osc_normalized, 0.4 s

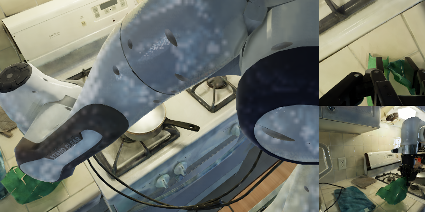R 455 317 103, 1 0 -100, -85 52 -1, 32. Camera 58 296 784, 47 -34 -81, -59 -81 -1

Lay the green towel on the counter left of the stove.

[0.000, 0.009, -0.114, 0.000, 0.000, 0.000, 1.00]
